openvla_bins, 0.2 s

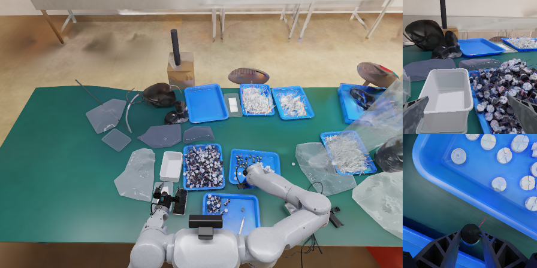R 270 320 1353, -3 46 89, 93 -31 19, 19. L -166 282 1237, 17 -64 75, 98 12 -12, 83. Camera 1368, -1 -56 -83

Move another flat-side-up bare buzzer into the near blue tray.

108 167 102 81 145 117 37 128 128 128 128 128 128 255
